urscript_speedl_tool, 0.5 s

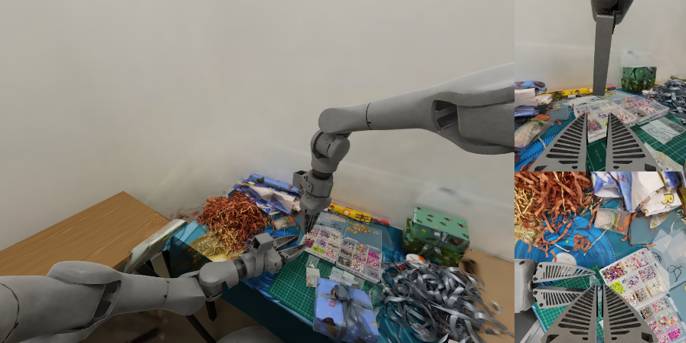R 178 553 535, -4 100 5, 84 1 54, 8. L 155 604 522, 84 14 52, 53 0 -85, 34. Base. Camera 675, 0 51 86, 100 0 0

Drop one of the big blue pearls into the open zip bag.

speedl(in_tool([0.007, -0.017, 0.000, -0.02, 0.01, 0.01]), a=5) # right
rq_move(251) # right
speedl(in_tool([0.000, 0.000, 0.000, 0.00, 0.00, 0.00]), a=5) # left
rq_move(190) # left
set_base([0.000, 0.000, 0.000])
